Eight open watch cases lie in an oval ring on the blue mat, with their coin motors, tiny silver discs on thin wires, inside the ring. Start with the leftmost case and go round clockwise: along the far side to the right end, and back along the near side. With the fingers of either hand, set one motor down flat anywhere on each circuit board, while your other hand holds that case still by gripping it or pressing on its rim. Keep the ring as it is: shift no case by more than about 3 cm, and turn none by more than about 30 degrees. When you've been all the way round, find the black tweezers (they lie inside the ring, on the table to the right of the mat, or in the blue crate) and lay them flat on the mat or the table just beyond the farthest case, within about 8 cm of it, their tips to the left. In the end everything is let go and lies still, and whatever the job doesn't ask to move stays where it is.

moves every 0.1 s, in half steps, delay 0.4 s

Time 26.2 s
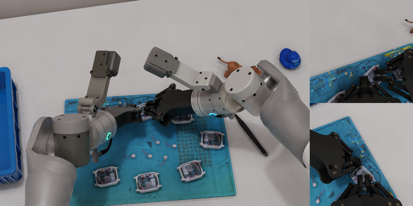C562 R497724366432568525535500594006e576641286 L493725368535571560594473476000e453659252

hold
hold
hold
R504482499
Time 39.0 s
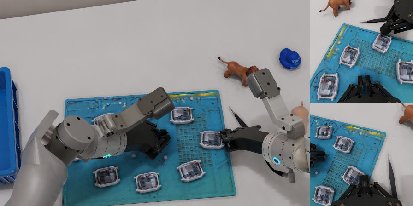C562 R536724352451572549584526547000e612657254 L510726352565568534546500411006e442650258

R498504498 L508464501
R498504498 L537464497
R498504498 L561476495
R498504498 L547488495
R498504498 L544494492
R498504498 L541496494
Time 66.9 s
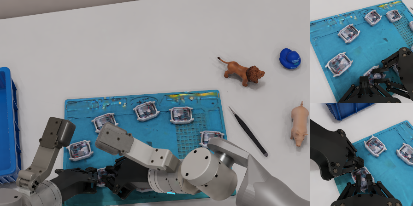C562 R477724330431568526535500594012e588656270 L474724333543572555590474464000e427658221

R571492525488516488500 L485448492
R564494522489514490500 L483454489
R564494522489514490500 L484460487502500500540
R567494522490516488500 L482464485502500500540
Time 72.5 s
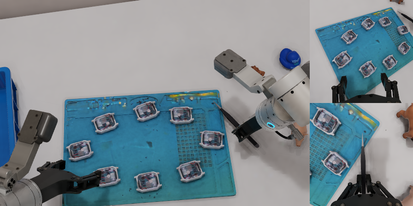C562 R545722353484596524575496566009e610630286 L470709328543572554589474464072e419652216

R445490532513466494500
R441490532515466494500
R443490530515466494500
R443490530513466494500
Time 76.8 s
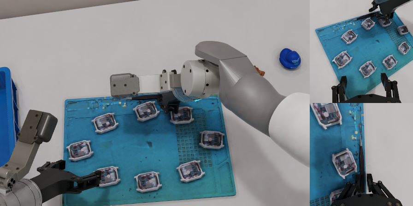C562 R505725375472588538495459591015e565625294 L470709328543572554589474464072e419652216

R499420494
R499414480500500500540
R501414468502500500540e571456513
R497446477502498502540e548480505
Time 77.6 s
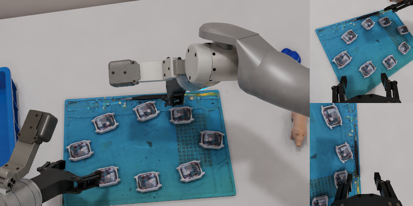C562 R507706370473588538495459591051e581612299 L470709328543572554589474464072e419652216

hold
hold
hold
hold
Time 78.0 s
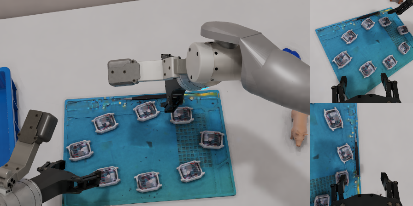C562 R506704369472588538495459591072e583612300 L470709328543572554589474464072e419652216

hold
hold
hold
hold
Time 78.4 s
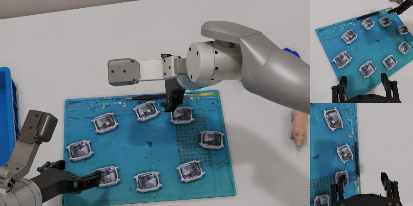C562 R506704369472588538495459591072e583612300 L470709328543572554589474464072e419652216

hold
hold
hold
hold
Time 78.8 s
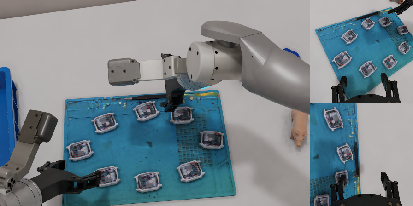C562 R506704369472588538495459591072e583612300 L470709328543572554589474464072e419652216

hold
hold
hold
hold
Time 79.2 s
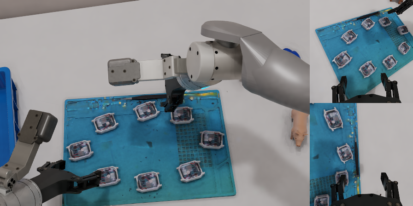C562 R506704369472588538495459591072e583612300 L470709328543572554589474464072e419652216

done
